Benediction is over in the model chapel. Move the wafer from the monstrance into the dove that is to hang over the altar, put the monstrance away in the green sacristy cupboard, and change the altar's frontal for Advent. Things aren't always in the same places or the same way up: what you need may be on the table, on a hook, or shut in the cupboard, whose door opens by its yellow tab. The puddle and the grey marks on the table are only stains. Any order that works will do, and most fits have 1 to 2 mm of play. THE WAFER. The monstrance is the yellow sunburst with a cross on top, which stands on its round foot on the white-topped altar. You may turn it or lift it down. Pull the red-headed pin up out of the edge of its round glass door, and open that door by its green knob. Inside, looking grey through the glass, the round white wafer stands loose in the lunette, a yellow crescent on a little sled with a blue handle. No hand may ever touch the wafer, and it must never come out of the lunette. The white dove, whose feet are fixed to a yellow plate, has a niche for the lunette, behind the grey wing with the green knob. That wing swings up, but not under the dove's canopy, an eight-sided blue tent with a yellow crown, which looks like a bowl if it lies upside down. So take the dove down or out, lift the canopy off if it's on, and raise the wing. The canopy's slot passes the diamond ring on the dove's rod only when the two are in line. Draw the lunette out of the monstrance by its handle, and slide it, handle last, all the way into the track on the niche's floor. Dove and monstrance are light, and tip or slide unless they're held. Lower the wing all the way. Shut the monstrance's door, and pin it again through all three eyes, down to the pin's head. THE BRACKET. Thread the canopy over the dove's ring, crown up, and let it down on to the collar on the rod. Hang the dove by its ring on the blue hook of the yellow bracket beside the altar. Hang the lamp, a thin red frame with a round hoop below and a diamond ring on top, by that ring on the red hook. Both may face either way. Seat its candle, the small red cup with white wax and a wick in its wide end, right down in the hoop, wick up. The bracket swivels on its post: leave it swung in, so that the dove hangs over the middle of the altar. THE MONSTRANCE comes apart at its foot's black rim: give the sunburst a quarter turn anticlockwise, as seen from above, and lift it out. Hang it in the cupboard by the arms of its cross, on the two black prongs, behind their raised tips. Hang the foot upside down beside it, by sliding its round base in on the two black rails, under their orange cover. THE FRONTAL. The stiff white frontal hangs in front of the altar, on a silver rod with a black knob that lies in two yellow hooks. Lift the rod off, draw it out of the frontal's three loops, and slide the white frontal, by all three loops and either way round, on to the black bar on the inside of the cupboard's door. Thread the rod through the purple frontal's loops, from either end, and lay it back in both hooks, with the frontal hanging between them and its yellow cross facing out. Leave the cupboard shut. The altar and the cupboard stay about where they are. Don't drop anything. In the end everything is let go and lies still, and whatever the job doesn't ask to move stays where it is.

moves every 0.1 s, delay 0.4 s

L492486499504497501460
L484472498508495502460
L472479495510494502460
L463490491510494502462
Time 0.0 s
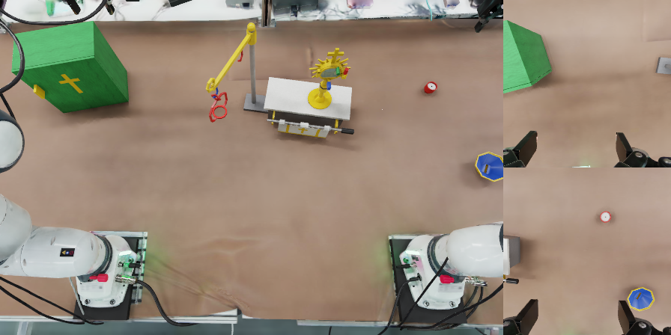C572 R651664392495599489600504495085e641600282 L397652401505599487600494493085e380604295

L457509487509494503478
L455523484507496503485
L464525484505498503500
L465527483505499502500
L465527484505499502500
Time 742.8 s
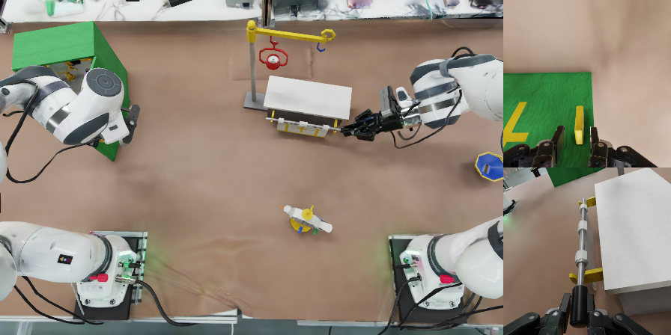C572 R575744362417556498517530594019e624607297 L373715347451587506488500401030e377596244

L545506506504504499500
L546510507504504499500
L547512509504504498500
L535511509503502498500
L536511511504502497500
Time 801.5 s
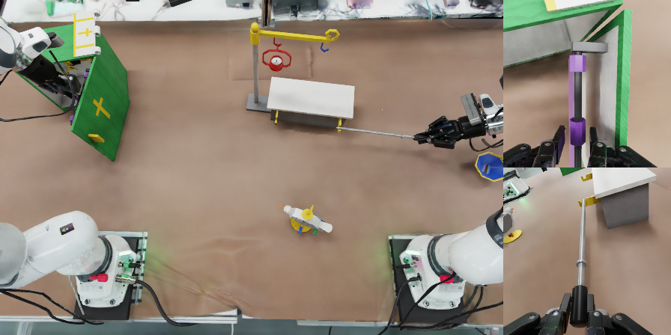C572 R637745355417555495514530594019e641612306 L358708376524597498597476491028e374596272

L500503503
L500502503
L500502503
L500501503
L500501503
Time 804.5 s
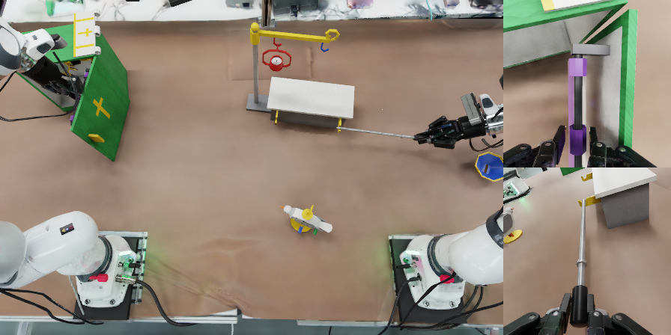C572 R637745355417555495514530594019e641612306 L359711377524597498597476491023e374597273

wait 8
L500499496
L499499493
L499499487
L498499482
L498499473
L497499466
L496499460
L495499458
L495499457
L496498458
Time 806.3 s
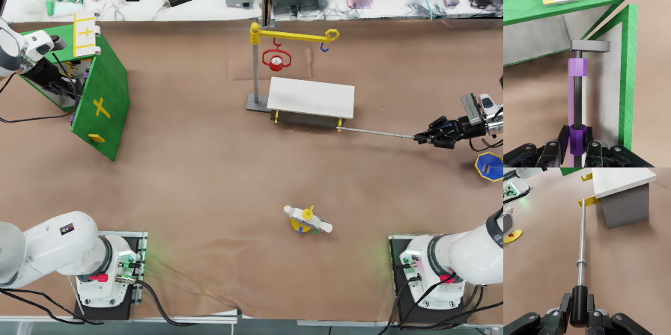C572 R637745355417555495514530594019e641612306 L359711375524597498597476491020e374596272

L496498458
L496498459
L497498460
L497498460
L497498461
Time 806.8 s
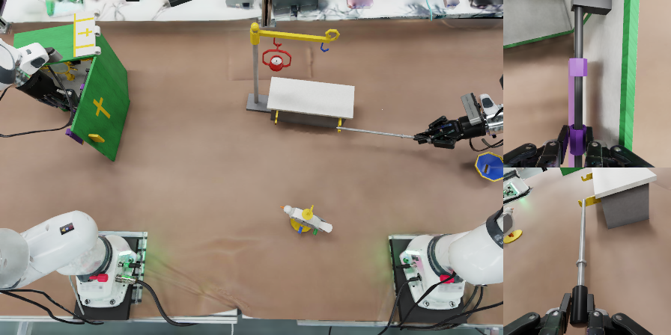C572 R637745355417555495514530594019e641612306 L358711366524597498597476491020e377595265

L497498461
L496498461
L496498461
L496498461
L497498461
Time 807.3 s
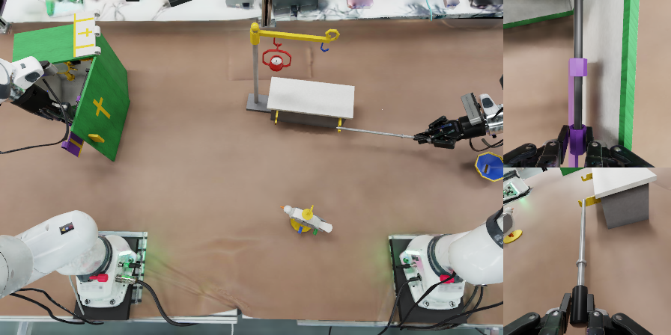C572 R637745355417555495514530594019e641612306 L357711354524597497597476491020e382595255

L497498461
L497498461
L496497461
L495497461
L495497463
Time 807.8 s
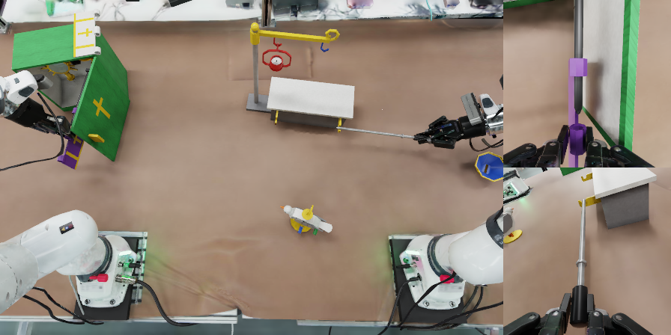C572 R637745355417555495514530594019e641612306 L356711343525597497596475491020e386596247

L494498466
L494498469501501503490
L494498475501502503490
L494498478500502503490
L494499480500502503490
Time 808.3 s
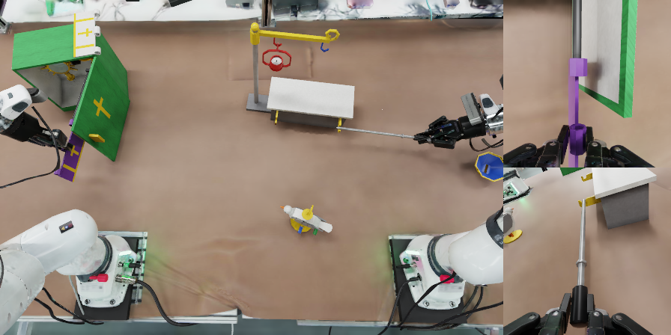C572 R637745355417555495514530594019e641612306 L356711333526596498596474492020e391599238

L493499480500501503490
L493499479500501503490
L492499478
L493498479500502503490
L493498483500502503490
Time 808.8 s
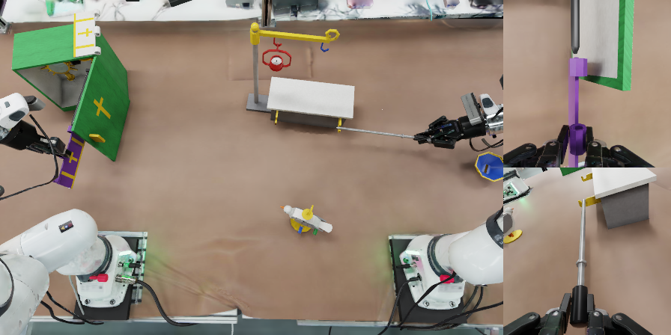C572 R637745355417555495514530594019e641612306 L356711328526597499596474492020e394601233

L494498486500502503490
L494499488
L494499488
L494499489
L494499489
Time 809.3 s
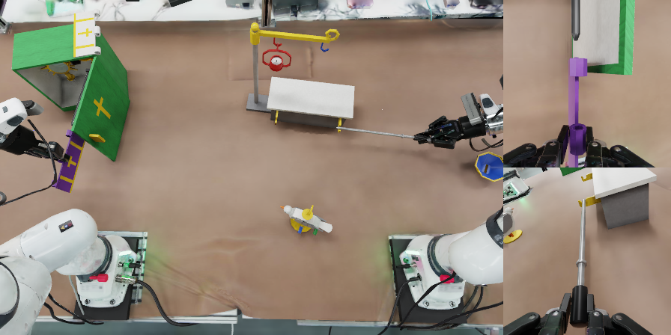C572 R637745355417555495514530594019e641612306 L355711325526597499596474491020e396602230

L494499489
L494499489
L494499489
L495499491
L497499493
L498499496
L499500498
hold
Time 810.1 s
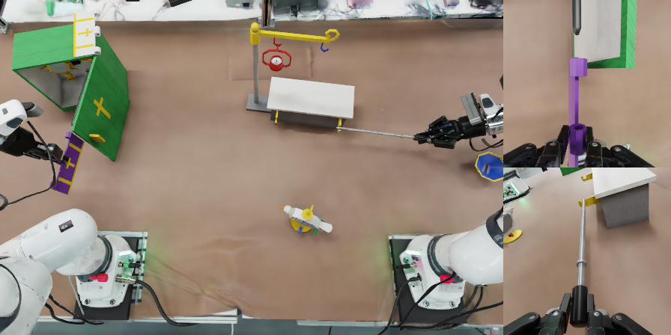C572 R637745355417555495514530594019e641612306 L354711323525597498596475491020e396602229

hold
hold
L490479503499497506490
L481458506499495512490
L481436512501495515490
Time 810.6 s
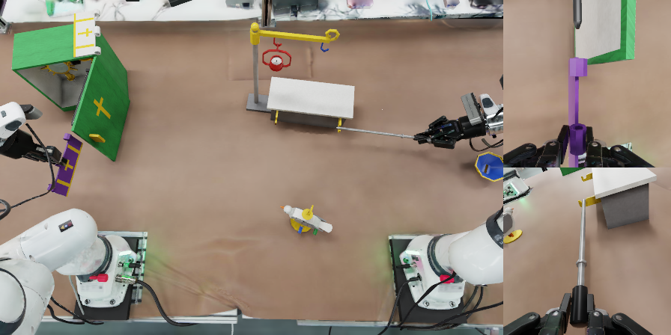C572 R637745355417555495514530594019e641612306 L354710322524597498597476490020e398604227

L486422518502495517490
L501420524503500515490
L513423527504503513490
L529435532502508509490
L542445536501512506490
L549463535497513503490e479486510
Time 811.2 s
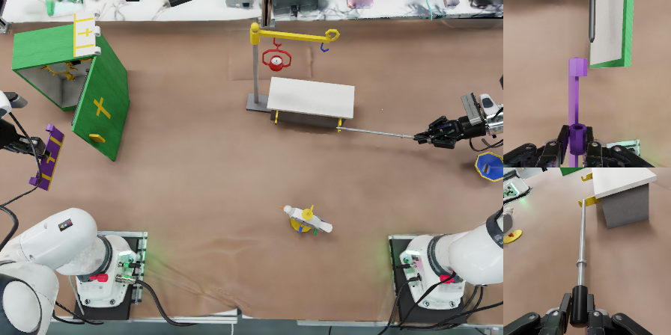C572 R637745355417555495514530594019e641612306 L349698323513599500599487492020e402606224

L552477534495513501490e475482517
L552488533493512499490
L537495529494508498490
L538500528493507498490
L542503528492508497490
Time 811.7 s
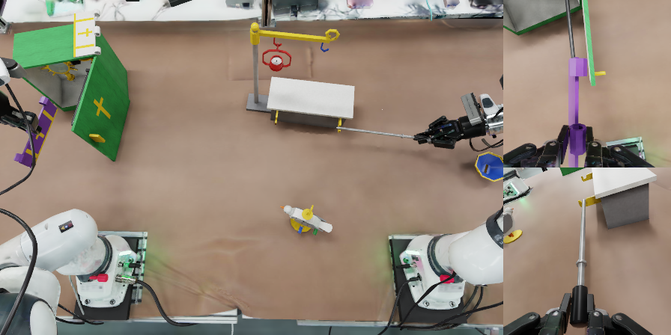C572 R637745355417555495514530594019e641612306 L359673332499600503598502479019e405610220

L550505528491509498490
L544504525492507497490
L548506525492507497490
L550508524492507497490
L556510524491509497490
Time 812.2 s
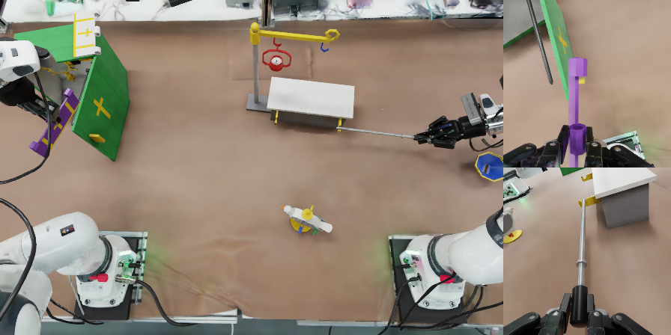C572 R637745355417555495514530594019e641612306 L371672337497600497594502466019e400606223

L548508521493506497490
L550510520493507497490
L552511519492507497490
L557513518492509497490
L549511516493506497490
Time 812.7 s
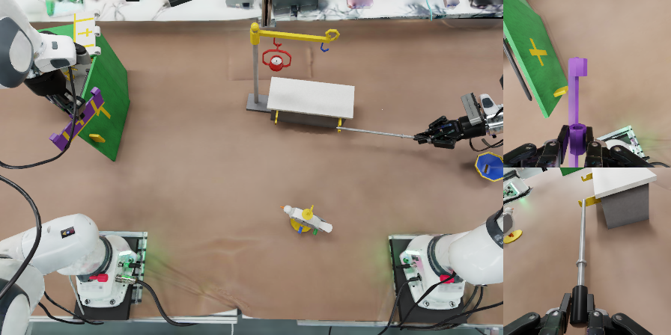C572 R637745355417555495514530594019e641612306 L384674342493599490590501456019e398603230

L551513516493507497490
L552514515493507497490
L557516515493509497490
L548513514494507497490
L549514514494507497490e484491542
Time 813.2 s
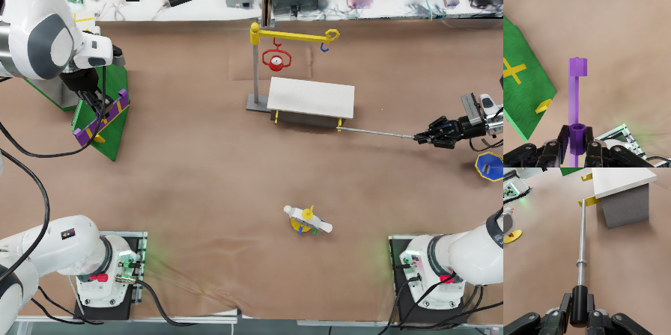C572 R637745355417555495514530594019e641612306 L398679345490598484584500446019e396600238

L550515514495508498490
L555517515495509498490
L547515514496507499490
L549517515497508498490
L551518515498509498490
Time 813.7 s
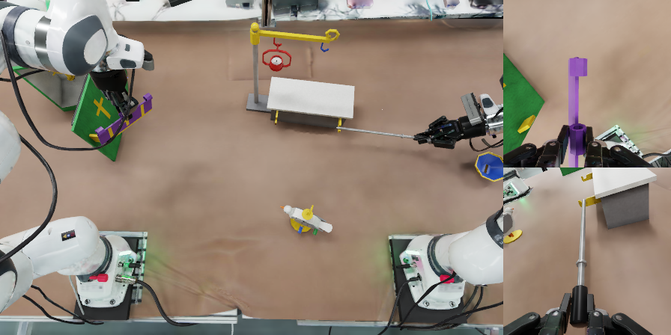C572 R637745355417555495514530594019e641612306 L411683346488597479578496438019e394598246

L557520515498510498490
L549517513498507498490
L552518512498507497490
L554518512498508496490
L557519512498509496490
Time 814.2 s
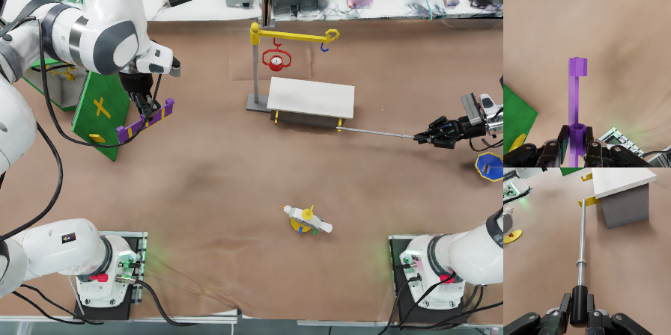C572 R637745355417555495514530594019e641612306 L424688347485596477571495429019e392596255

L552517510498507496490
L550516509499506496490
L545515509499505495490
L542513509499505495490
L539511508499504496490
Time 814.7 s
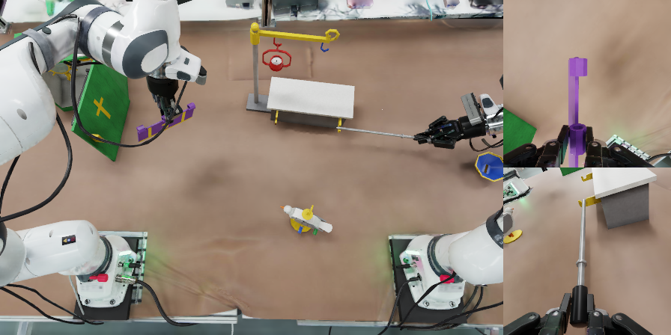C572 R637745355417555495514530594019e641612306 L437693348481596478562494422019e391597264

L537510507499503496490
L535509506499502496490
L533509505499502496490
L531508505499501496490
L531508505499501496490
